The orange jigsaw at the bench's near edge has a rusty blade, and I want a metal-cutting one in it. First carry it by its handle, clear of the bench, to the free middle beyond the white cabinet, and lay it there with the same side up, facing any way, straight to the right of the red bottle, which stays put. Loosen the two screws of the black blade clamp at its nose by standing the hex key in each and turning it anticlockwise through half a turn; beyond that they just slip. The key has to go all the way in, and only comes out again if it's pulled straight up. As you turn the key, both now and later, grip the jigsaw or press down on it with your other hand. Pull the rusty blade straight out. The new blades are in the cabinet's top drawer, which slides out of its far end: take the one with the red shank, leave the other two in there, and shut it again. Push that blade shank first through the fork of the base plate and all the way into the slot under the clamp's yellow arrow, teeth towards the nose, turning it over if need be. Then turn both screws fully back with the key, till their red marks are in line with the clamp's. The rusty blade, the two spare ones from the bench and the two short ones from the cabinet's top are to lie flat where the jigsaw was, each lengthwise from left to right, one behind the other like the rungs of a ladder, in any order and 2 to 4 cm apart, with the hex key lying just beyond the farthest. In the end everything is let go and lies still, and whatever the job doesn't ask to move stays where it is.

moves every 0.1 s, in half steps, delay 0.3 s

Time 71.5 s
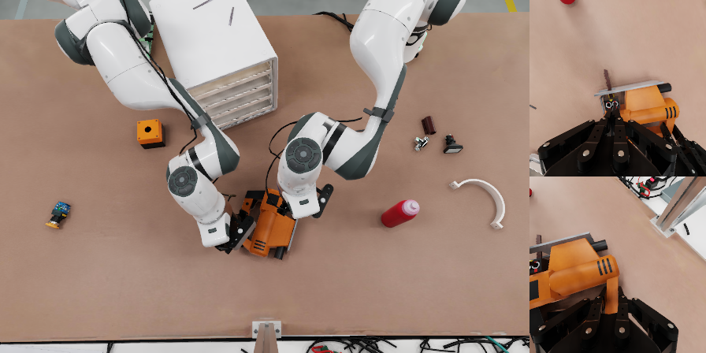C570 R482744284531593478443500418025e404647396 L517727310499600499451499413010e582629407

L502506498502510496490
L502506498502506498490
L502506498
L502506498
L502506498
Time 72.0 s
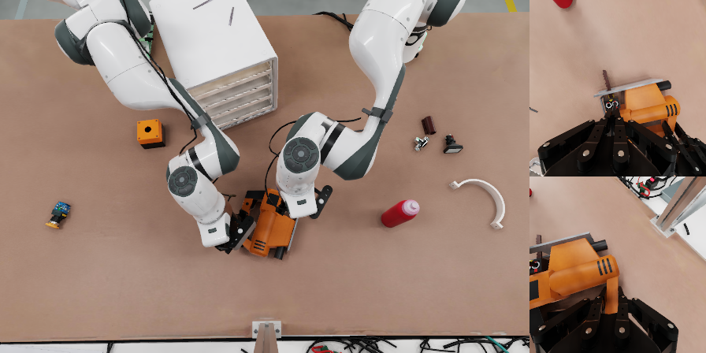C570 R482744284531593478442500418025e404647396 L517727310500600500447500415010e582630407

L502506498
L502506500
L502506500
L502506500500500500525
L502506500500500500525
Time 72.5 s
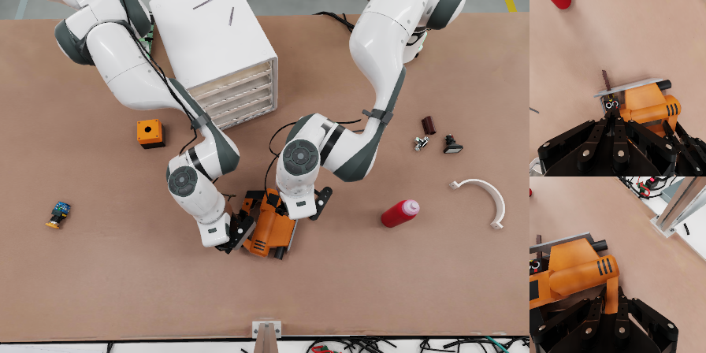C570 R482744284531593478442500418025e404647396 L517727310500600501447500415010e583631406

L502506500500500500525
L494502503500498502516
L486490504
L482482502
L482482504
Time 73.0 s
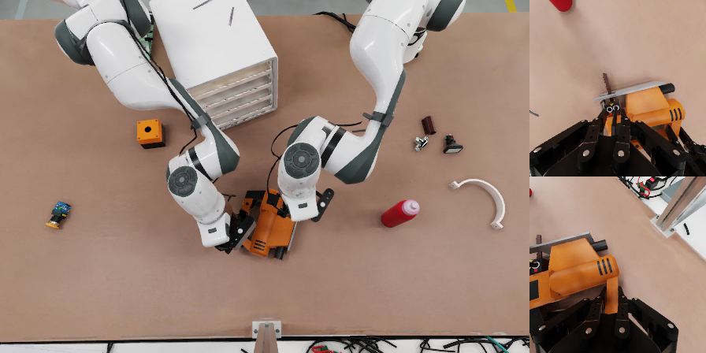C570 R482744284531593478442500418025e404647396 L519730310502600501447502415035e583632405

L487486506
L493490507
L497494506
L501498506
L503500506
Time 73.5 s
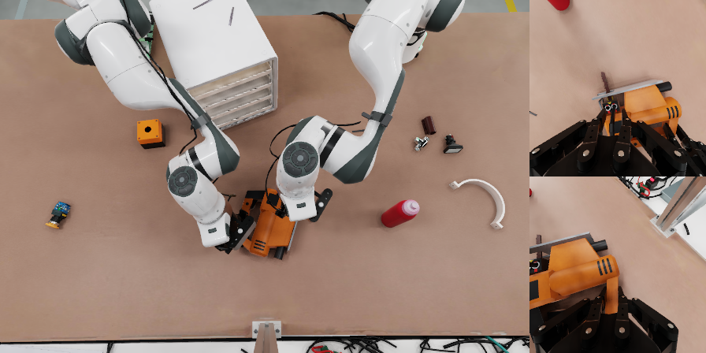C570 R482744284531593478442500418025e404647396 L517729309501600500446500416035e582632406

L503498506
L505494505
L506466503
L508440503
L532422500502490502500
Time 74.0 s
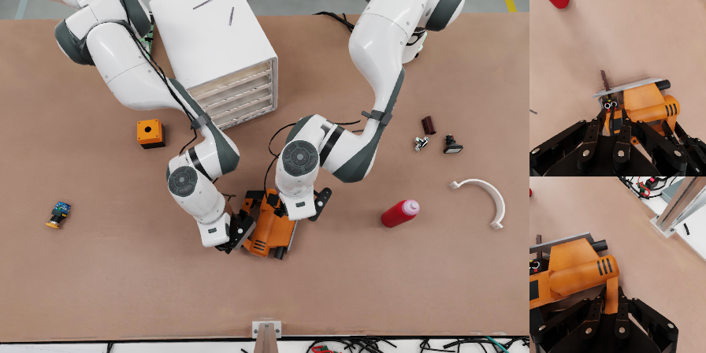C570 R482744284531593478442500418025e404647396 L516728309499600500446500416035e583631406

L554412497505482505500
L582440492509474511500
L602470494512468513500
L598496498512470513500
L583532500509474511500
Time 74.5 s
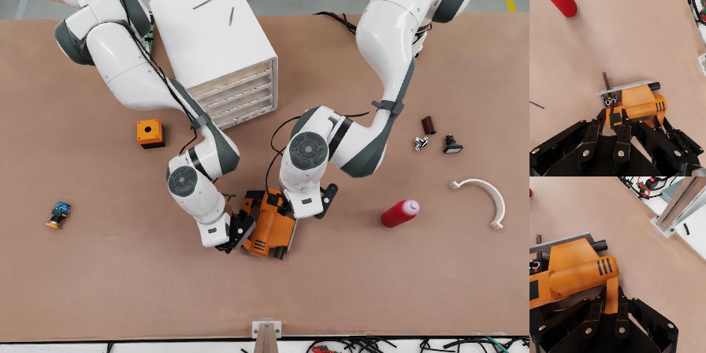C570 R482744284531593478442500418025e404647396 L520715307496600499452497412035e586626407

L565558504507476511500
L537552510505484507500
L517566510502490504500
L501572510
L493566507
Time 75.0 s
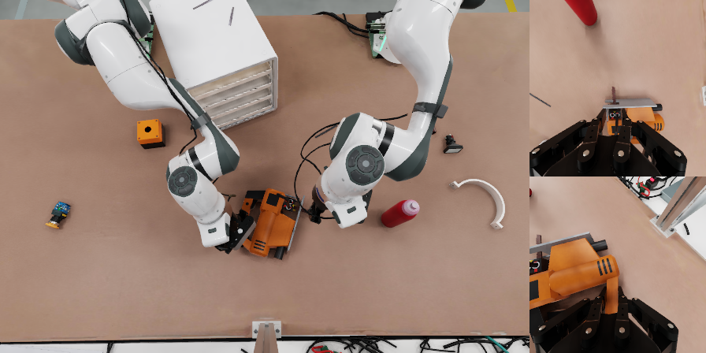C570 R482744284531593478442500418025e404647396 L535719305488599504467500406035e593620406

L490574503
L490574499
L490570497
L489562495
L491552495
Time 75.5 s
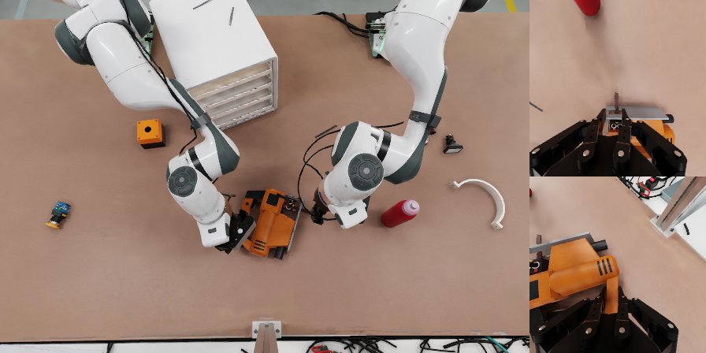C570 R482744284531593478442500418025e404647396 L536730307488599505469501405035e593621405

L491542495
L491536493
L491532493
L491530493
L491528493
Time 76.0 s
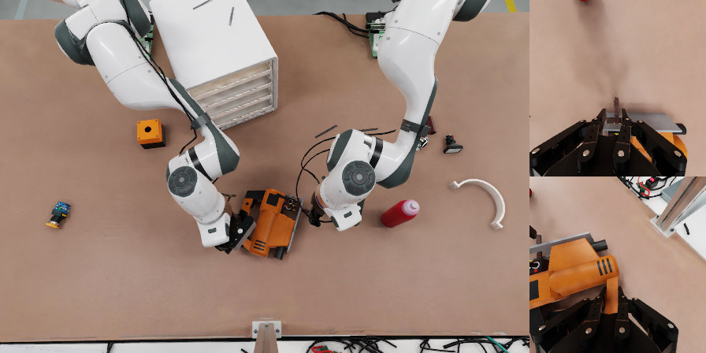C570 R482744284531593478442500418025e404647396 L536739307488599505469501405035e592625403

L491528493
L493526493
L493522491
L493518491
L491514491
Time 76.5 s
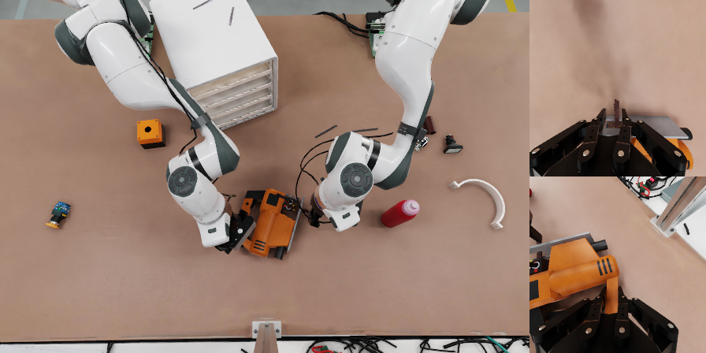C570 R482744284531593478442500418025e404647396 L536742308488599505470501405035e592626403

L491512491
L491512491
L493510491
L493508493
L495504493
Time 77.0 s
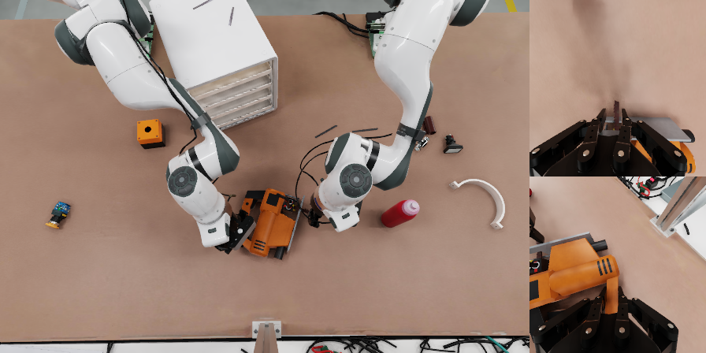C570 R482744284531593478442500418025e404647396 L536743308488599504470501405035e591627402

L497500494
hold
hold
hold
L502500504
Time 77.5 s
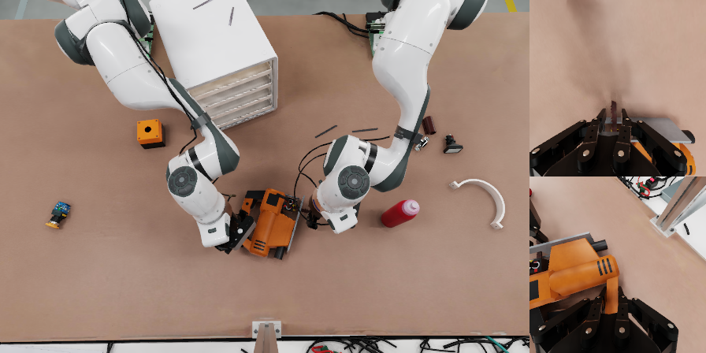C570 R482744284531593478442500418025e404647396 L534745306487599504470500405035e591629402

L502500504
L502500504
L502500504
L502500504
L502500504
L502500504502500500465
L502500504502500500465
L502500504502500500465
L500498502500500500480
L500498502500500500489
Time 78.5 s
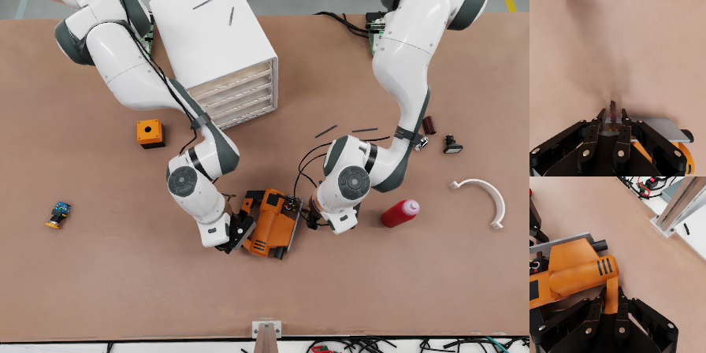C570 R482744284531593478442500418025e404647396 L535745306487599504469500405019e591629402

L500498502500500500489
L500498502500500500489
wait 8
L506498499
L514498498
L523498493
L535498490
L547498486
L556498483
L570498479
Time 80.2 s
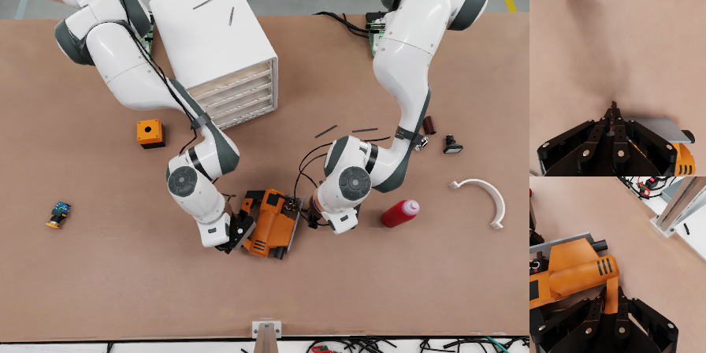C570 R482744284531593478442500418025e404647396 L535745306487599505469500405012e592629401

L582498478
L580494480
L571490483
L547468492
L530448498
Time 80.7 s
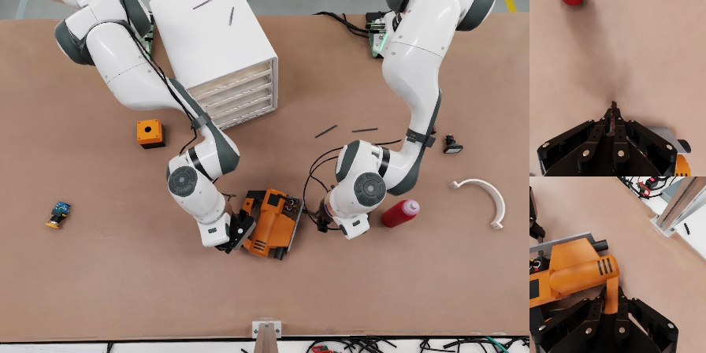C570 R482744284531593478442500418025e404647396 L545745303486599505469500405012e595628400

L519438504
L513438506
L515458506
L515480506
L517496504
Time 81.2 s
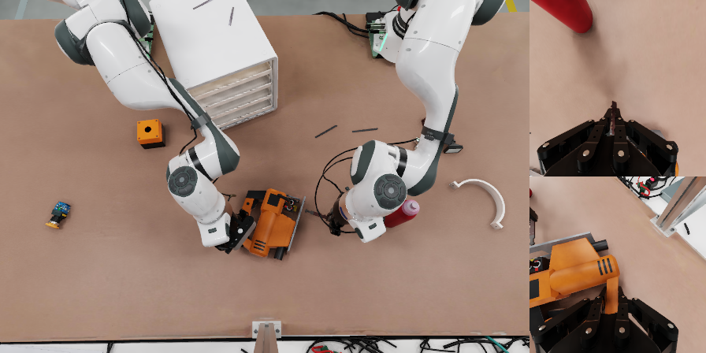C570 R482744284531593478442500418025e404647396 L549737301485599505469500405012e598625400

L516504502
L512502501
L508498499
L502496500
L500496500
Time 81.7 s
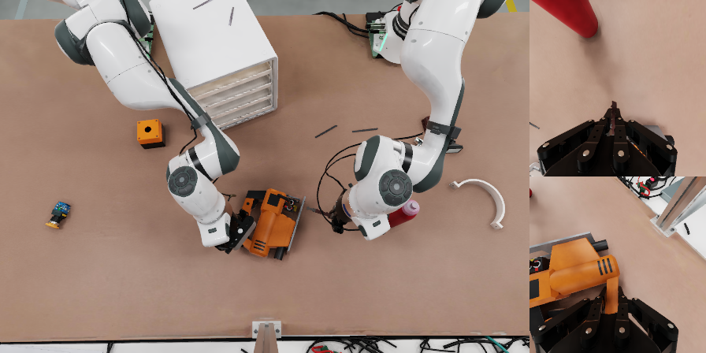C570 R482744284531593478442500418025e404647396 L551735302486599505470501405012e599622402

hold
hold
hold
hold
R500500500500500502514 L498500518500504500490
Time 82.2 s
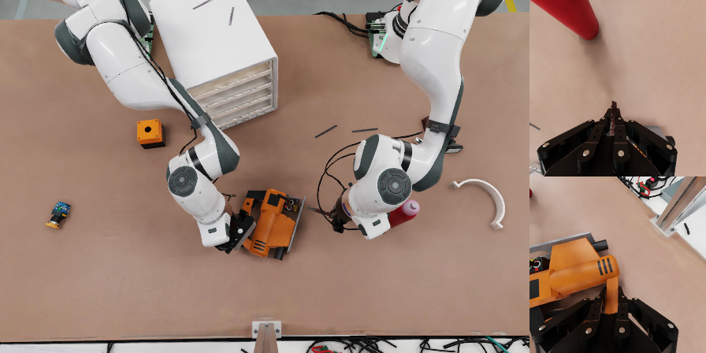C570 R482744284531593478442500418025e404647396 L551734302487599505469500405012e598621402

R500500500500500502514 L495498539500510500490
R498498500500500502514 L488494586498526500490
R500494502500500500506 L481488629496538500490
R499470510 L478484666496548500490
R494448515 L479478690498552500490
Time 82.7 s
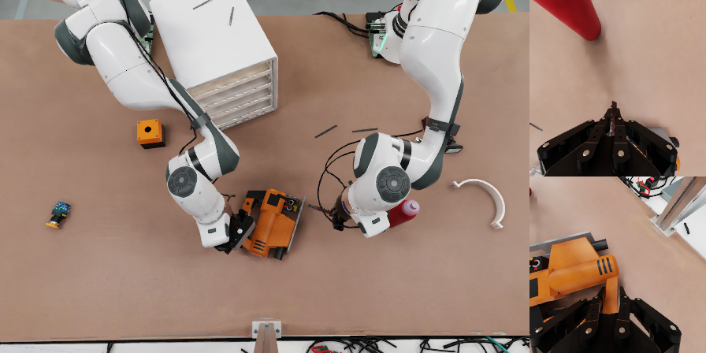C570 R481744284530593478443499418039e404646396 L551735305488599505465501406012e598618405

R485420540508504501500 L484476697498554500490
R480398567517506504500 L488476697496554500490
R483386609533512508500 L493478694496556500490
R487382641546518511500 L497480690494560503490
R492386662552524516500 L505480687494564503490
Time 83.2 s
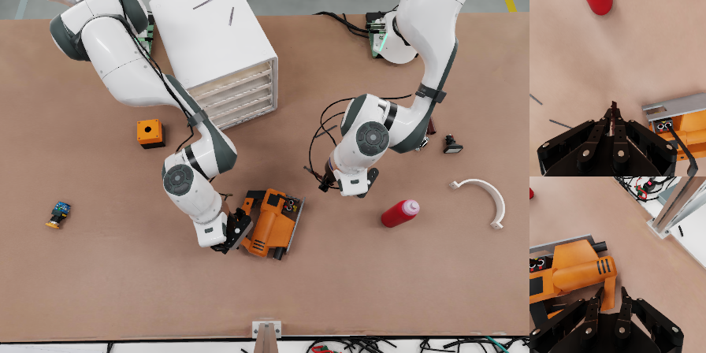C570 R479737285529594480443500418038e403640397 L546733337492599508437501422012e600602419

R497394672555528520500 L510480682494568503490
R501402673553530524500 L514480680494572501490
R500410669554530526500 L514480678494574501490
R496414662550530530500 L513482676494580503490
R495416654548530532500 L513482674494584503490
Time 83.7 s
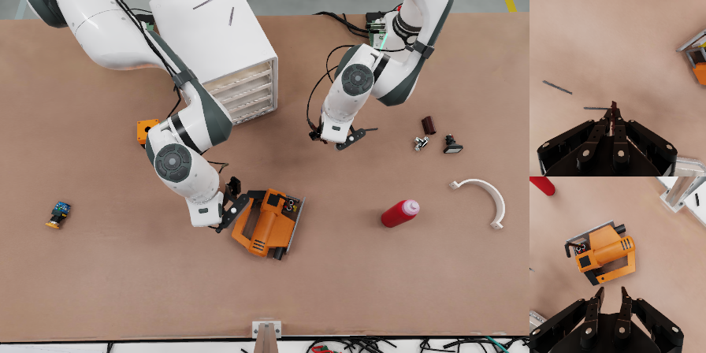C570 R474716311516598509435517426038e401623403 L546732374496599511411501454012e605590437

R494416648547530535500 L515486669494592503490
R496418646545530539500 L516488667494598503490
R492420646544528543500 L509492660497604504490
R489424644540526548500 L502494653497608504490
R489432638536524548500 L489500642499612506490
